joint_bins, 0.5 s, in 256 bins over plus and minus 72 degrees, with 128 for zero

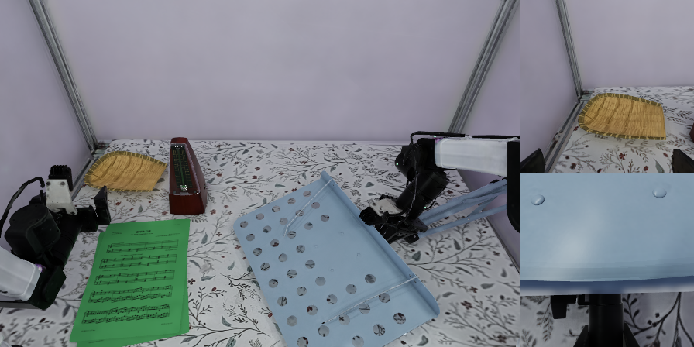R joints 10 122 88 -67 -31 -106, 337 -252 46, -22 48 -85, 92 39 -2, 23. L joints -1 90 14 74 -8 5, 376 413 152, 99 11 -3, 11 -99 -9, 94. Camera -165 8 671, 76 2 -65, 2 -100 -1

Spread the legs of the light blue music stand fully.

128 127 128 127 128 128 0 128 128 128 128 128 128 255
